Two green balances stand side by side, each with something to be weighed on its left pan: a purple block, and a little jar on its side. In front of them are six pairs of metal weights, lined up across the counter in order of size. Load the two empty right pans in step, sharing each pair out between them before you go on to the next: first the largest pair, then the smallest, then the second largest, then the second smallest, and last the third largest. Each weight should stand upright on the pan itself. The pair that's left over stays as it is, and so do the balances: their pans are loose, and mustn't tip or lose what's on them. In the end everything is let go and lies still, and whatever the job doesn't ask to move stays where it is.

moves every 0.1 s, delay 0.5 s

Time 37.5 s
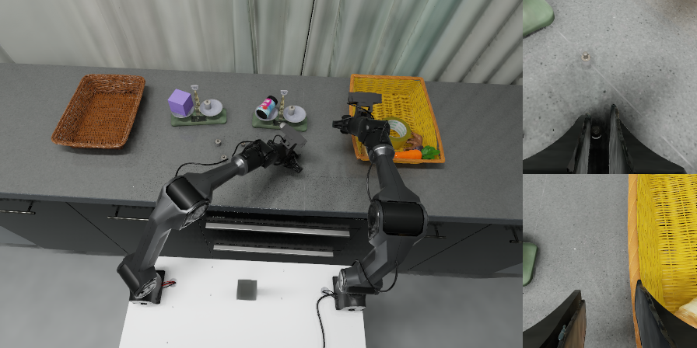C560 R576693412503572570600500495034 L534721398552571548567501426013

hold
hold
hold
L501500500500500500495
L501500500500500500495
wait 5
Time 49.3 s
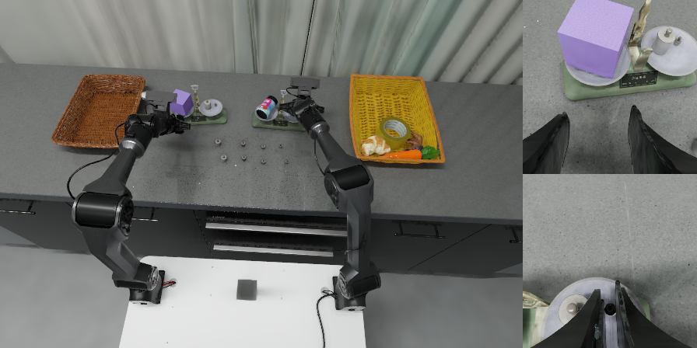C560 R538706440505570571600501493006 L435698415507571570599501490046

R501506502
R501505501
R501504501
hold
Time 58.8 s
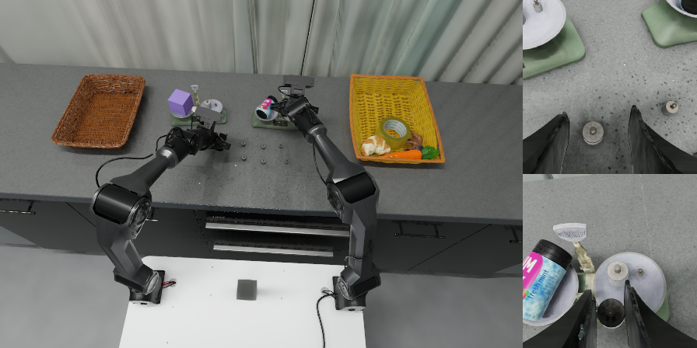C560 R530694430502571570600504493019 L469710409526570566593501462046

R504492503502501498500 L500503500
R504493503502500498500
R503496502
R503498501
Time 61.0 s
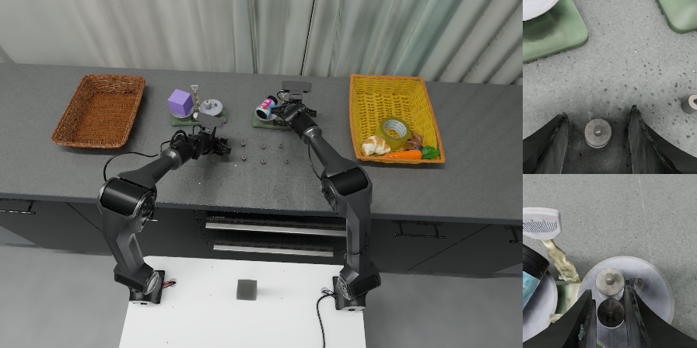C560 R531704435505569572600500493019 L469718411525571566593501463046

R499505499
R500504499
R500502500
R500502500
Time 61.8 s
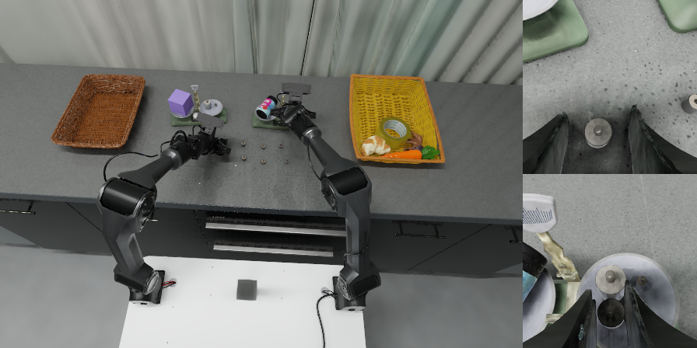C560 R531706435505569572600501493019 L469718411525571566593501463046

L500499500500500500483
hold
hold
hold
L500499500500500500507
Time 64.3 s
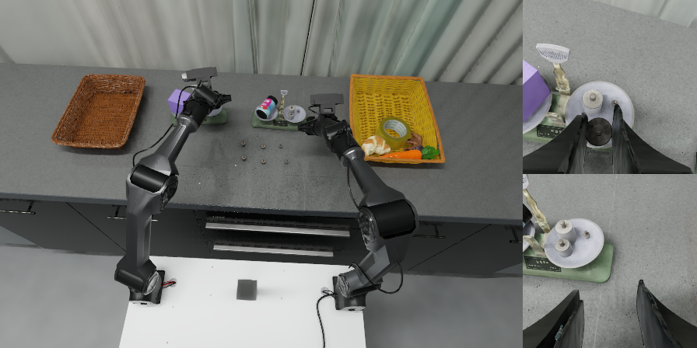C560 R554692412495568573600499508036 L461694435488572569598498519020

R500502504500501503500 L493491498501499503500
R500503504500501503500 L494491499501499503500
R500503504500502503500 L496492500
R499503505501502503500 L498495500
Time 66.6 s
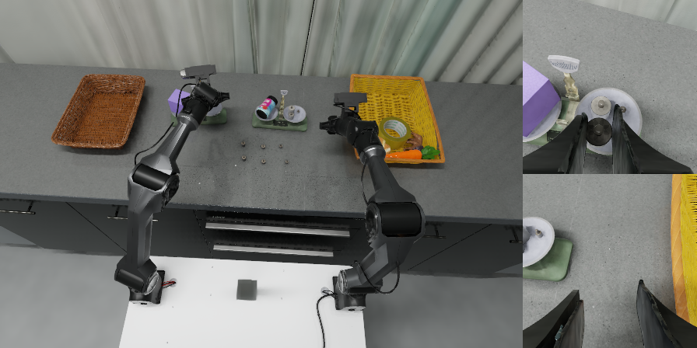C560 R565692412496570571600501504036 L459693435485571569598501520020

L499516505
L499511503
L498509502
L498507502
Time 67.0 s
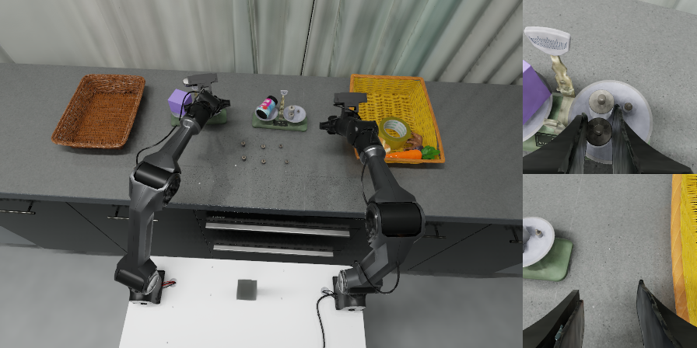C560 R565692412496570571600501504036 L459704437485571569598502519020

L498506501
L499506501
L499506501
L499505501
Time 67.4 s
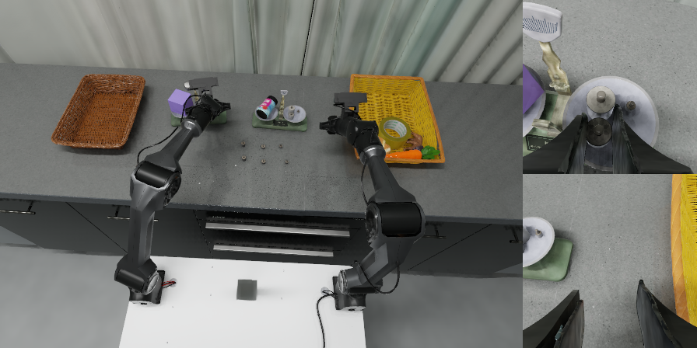C560 R565692412496570571600501504036 L459707438485571569598501519020

L499503501
hold
hold
hold
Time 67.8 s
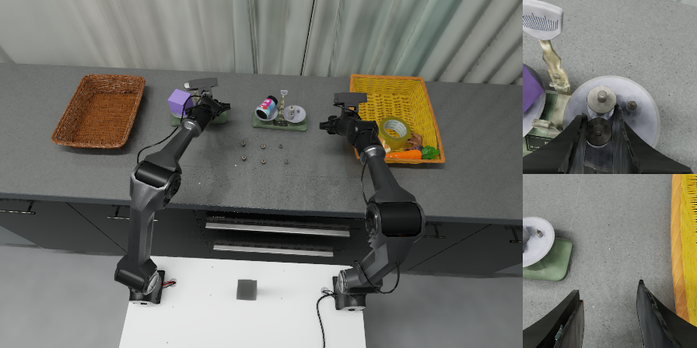C560 R565692412496570571600501504036 L459707438485571569598501519020

hold
L500500500500501499514
L500500500500501499506
hold
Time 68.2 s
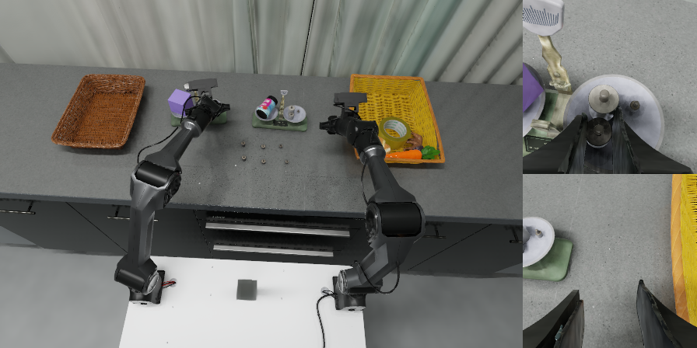C560 R565692412496570571600501504036 L458708438485571569598501520020

hold
L501500498
L501499498
hold
L501498500
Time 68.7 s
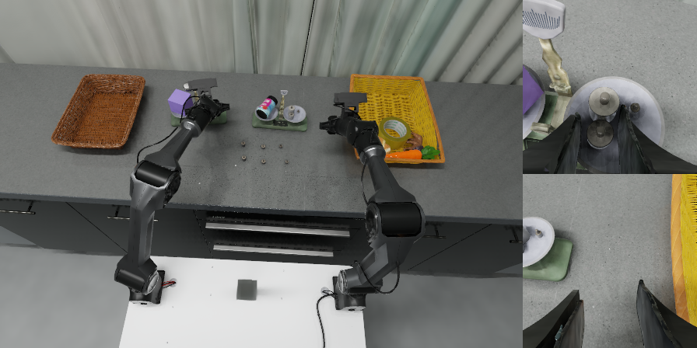C560 R565692412496570571600501504036 L458708439486571569598501519026

hold
L500494500502500500500
L500488500504500500500
L501478497505500499500
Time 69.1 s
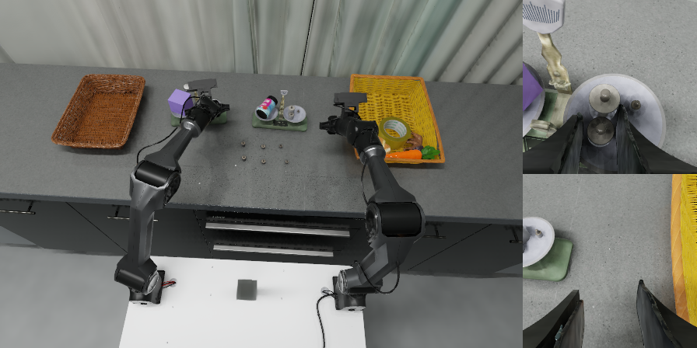C560 R565692412496570571600501504036 L458709438486571569598500519026

L502471495505500499500
L506472476504502500500
L510477457502504500500
L524486442501512501500
L537491437502519501500
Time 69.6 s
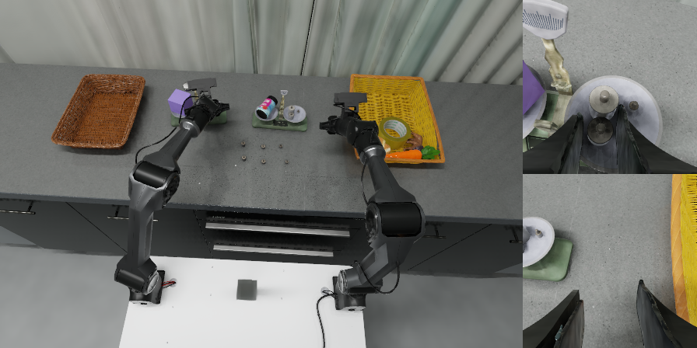C560 R565692412496570571600501504036 L458706438487570570598499519026

L558498445502527501512
L573503455501533502512
L585508463500537503506
L589511465499538503500
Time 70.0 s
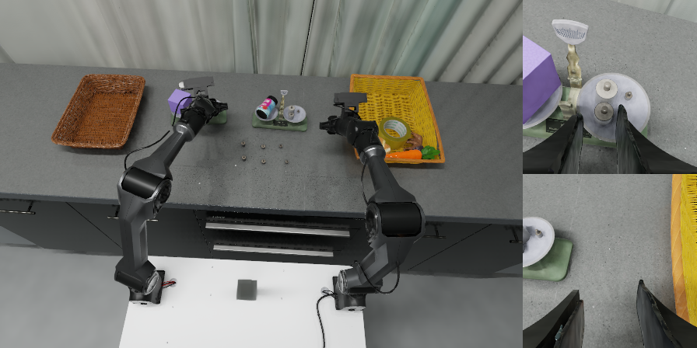C560 R565692412496570571600501504036 L460696426491568573599498515026

L591512466499538502500
L591513467498537501500
L590520468498534501500
L587526468498532500500
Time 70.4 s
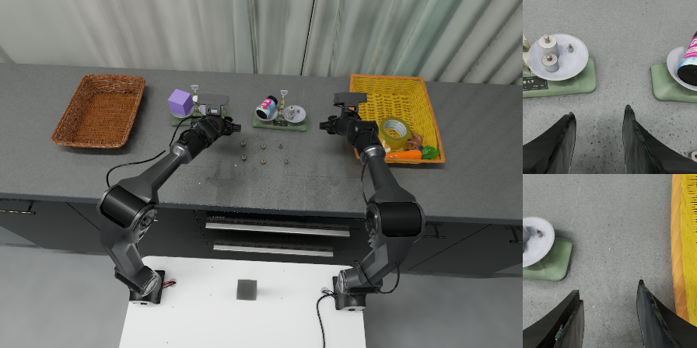C560 R565692412496570571600501504036 L479694409515566574598499481037

L570536478498523500500
L554542488497515500500
L534537500498506499500
L520529507499501497500
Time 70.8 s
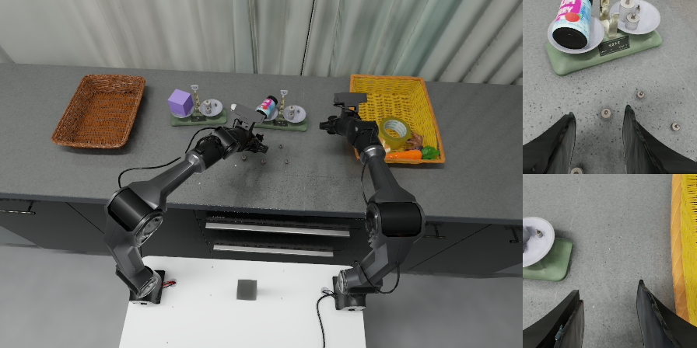C560 R565692412496570571600501504036 L506696396541568560582502443037

L513515507500499496500
L510506505500499496500
L508504503499499496500
L507504502499499496500
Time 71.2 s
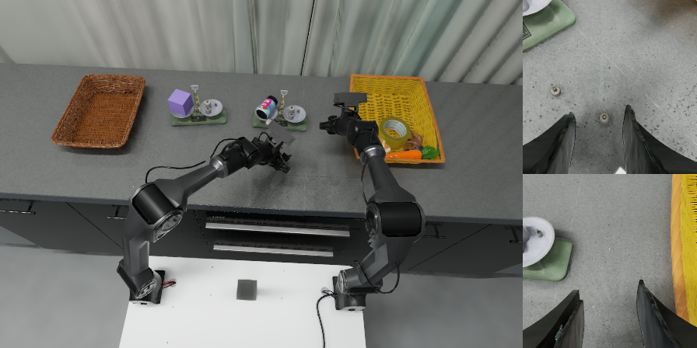C560 R565692412496570571600501504036 L524709389550572548567503426037

L507503502499499497500
L507503502499499497500
L505503501498499497500
L504500501
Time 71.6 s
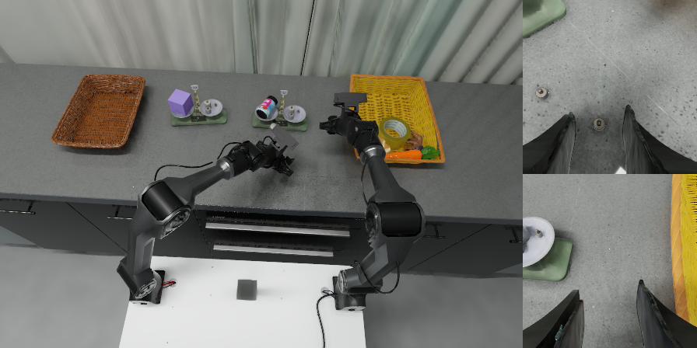C560 R565692412496570571600501504036 L525712390550571549567504426037

L503498501
L501498501
hold
hold
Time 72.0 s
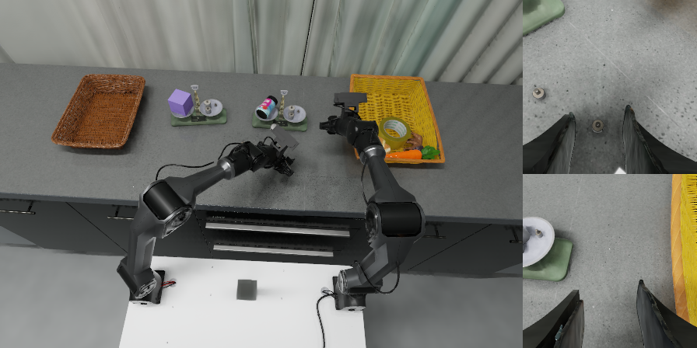C560 R565692412496570571600501504036 L526713391551571548567502426037

hold
L500505502
L500510503
L501516504
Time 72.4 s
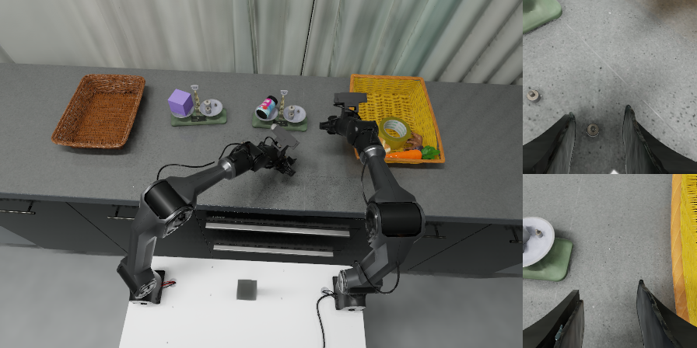C560 R565692412496570571600501504036 L527713391552571548567500426037

L500521505500500501500
L499520503
L498517502
L498511501
L498506500
L497504499
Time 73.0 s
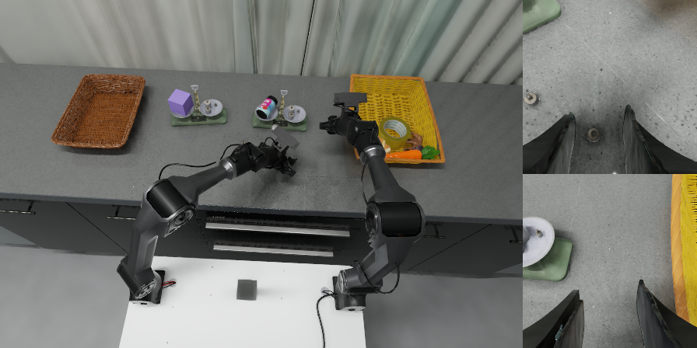C560 R565692412496570571600501504036 L528716392553570548567500426037

L497503499
L497504499
L497503499
L498503499
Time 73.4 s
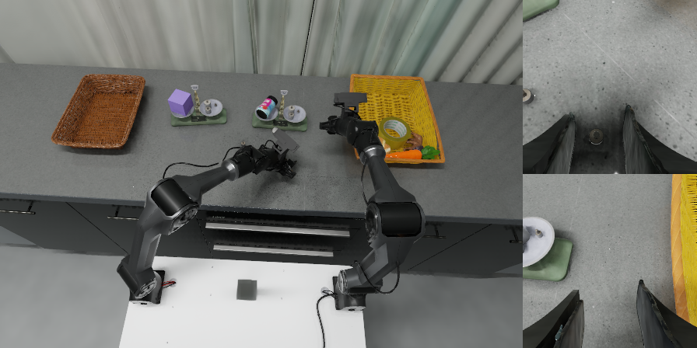C560 R565692412496570571600501504036 L528719393552570548567501426037

hold
L500500499500500500471
L500499500500500500472
L500499500500500500485
hold
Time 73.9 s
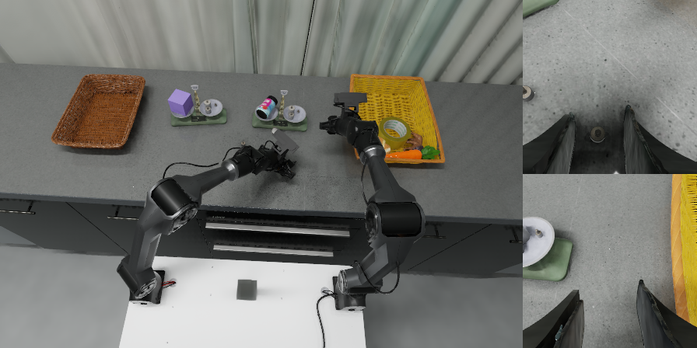C560 R565692412496570571600501504036 L528720393552571548567501426037

hold
hold
hold
hold
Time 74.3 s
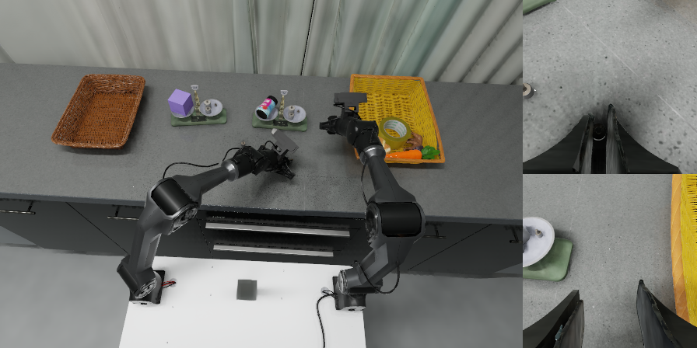C560 R565692412496570571600501504036 L527720392552571548567501426011

L500489500
L500479500
L496461502500497500500
L492446504501495500500
L470450515501486500500
L450460525500478501500
R492501499500497500500 L431475535499469501500
R483503497500495500500 L421484540499464501500
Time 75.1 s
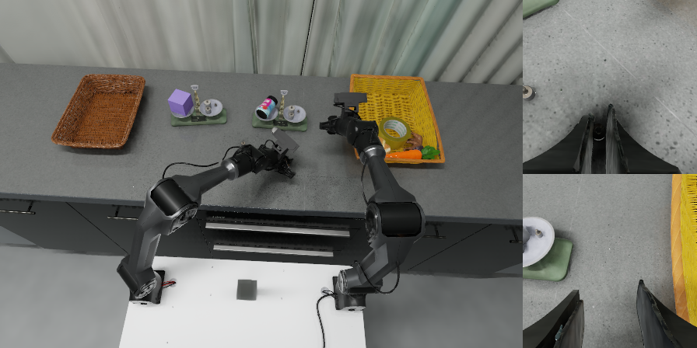C560 R565692412496570571600501504036 L528716392552571548568500426010

R461506493500490500500 L417488541500462501500
R442507490500486500500 L414492541500461502500
R426509487500482500500 L413494541499461502500
R420510485501481500500 L413492541499462502500
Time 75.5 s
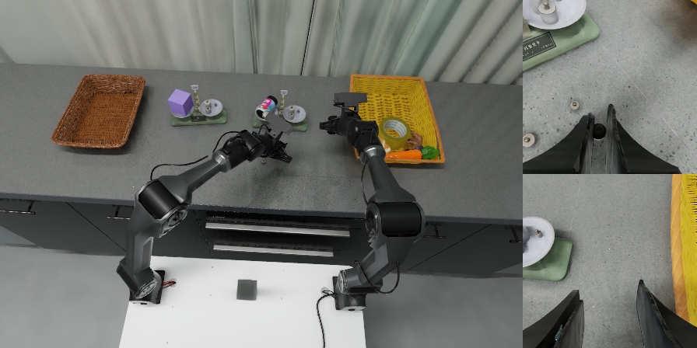C560 R564692412496570571600501505036 L516702399542571557581500442010

R424518486501482501500 L425493541499468503500
R430527487500484500500 L435496540499473504500
R452536495499489500500 L455501543499482505500
R470539501499494500500 L468504545499488506500
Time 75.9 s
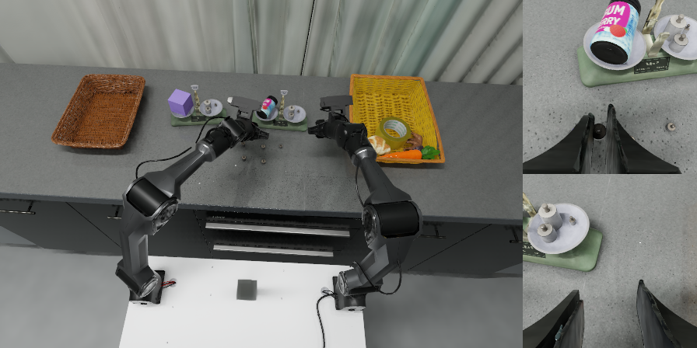C560 R548695410487571569598501519036 L490697414515570569598497481010

R487532506 L479506537498493506500
R495524508 L484507525497495505500
R499513506 L489505511498497505500
R499505504 L491501503498498505500
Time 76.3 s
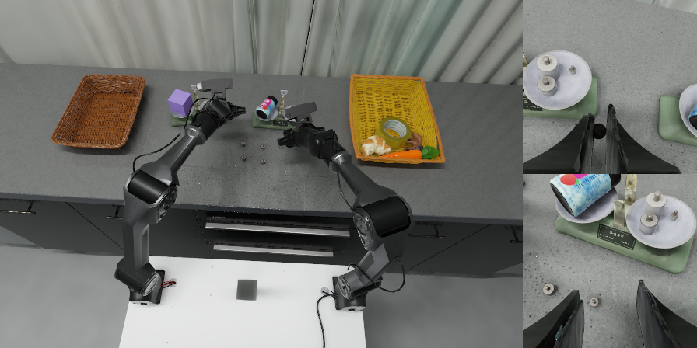C560 R525702405473571566593500538036 L471694429495570571599495512010

R500502501 L492498499499498504500
R500501501 L492497498499498504500
L492498498500498504500
L492498498500499504500
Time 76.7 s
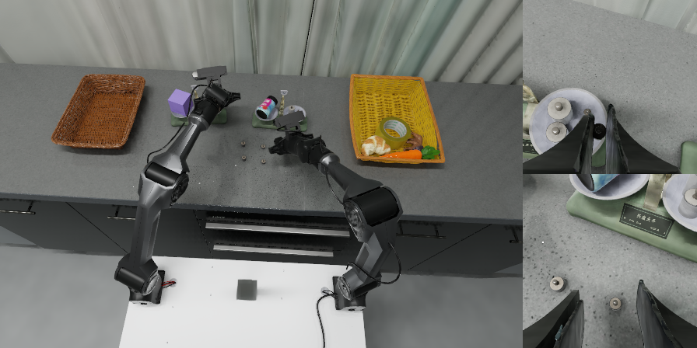C560 R522711407472571565592501539036 L468697440490571570598497518010

L493498498500499504500
L494498498500499503500
L496497499
L498497499
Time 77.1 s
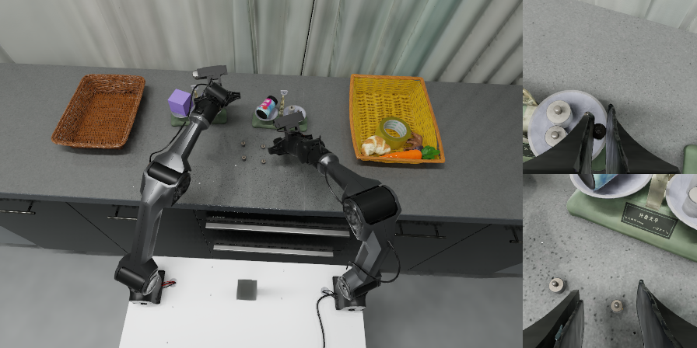C560 R521712407472571565592501539036 L468697440489571569598497518010

L499498499
hold
hold
hold
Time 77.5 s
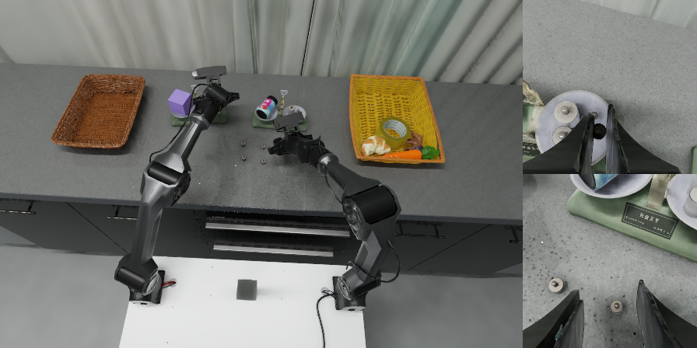C560 R521712407472571565592501540036 L466697440487571569598500519010

hold
hold
R501504501 L501508505
R501509503 L502515509
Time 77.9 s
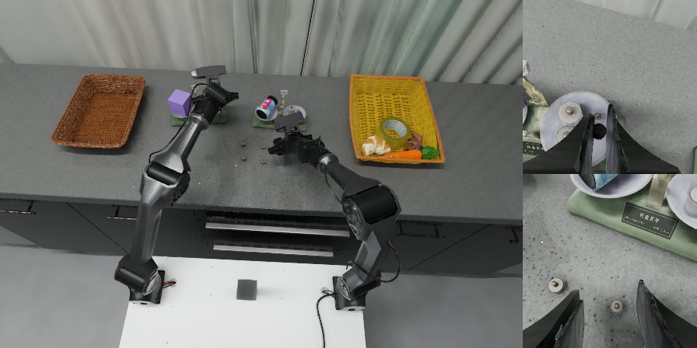C560 R521712407472571565592501540036 L466696440486571569598500519010

R501516504501501500500 L501526511
R501520505 L500534512
R501516504 L499531510
R501511503 L498525508
R500505502 L498517506
L498514505
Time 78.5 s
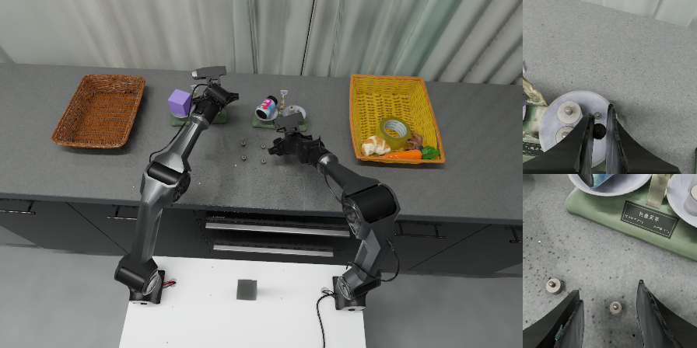C560 R522714408472571565592501539036 L466699440486571569598501519010

L499510504
L499506503
L500504502
L499504502
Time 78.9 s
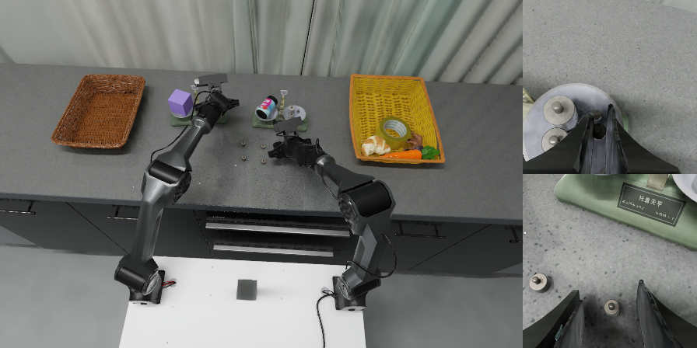C560 R522719409472570565592501539036 L466708442486571569598501519010

L500503502
L500503502
L500503502
L499502502
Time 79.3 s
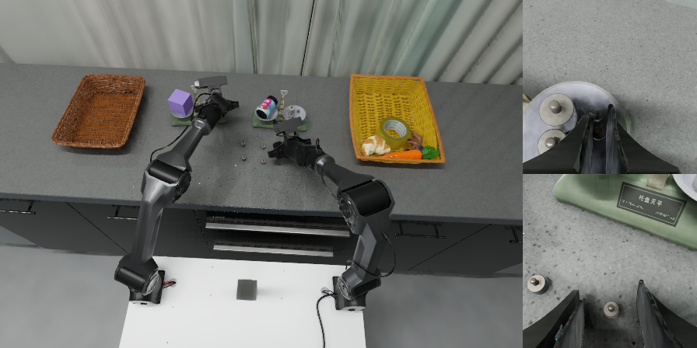C560 R522719409472570566592501539036 L465709443486571569598501519010

hold
hold
hold
hold
